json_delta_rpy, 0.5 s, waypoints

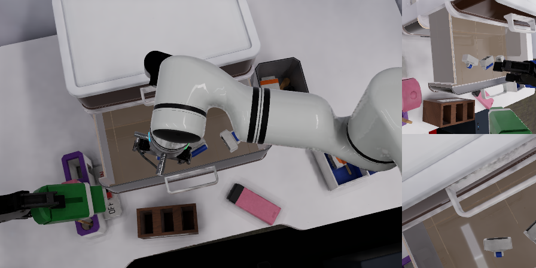R 349 57 225, 10 12 -99, -41 -90 -16, 63. L 279 231 336, -1 -71 -71, -1 -71 71, 33. Camera 159 27 978, 27 -6 -96, -21 -98 0

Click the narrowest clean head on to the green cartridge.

{"right": {"position": {"x": 27.7, "y": 6.2, "z": 2.6}, "rotation": {"roll": -2.0, "pitch": -3.8, "yaw": 4.2}}, "left": {"position": {"x": 0.0, "y": 0.1, "z": -0.1}, "grip": 0.00}}
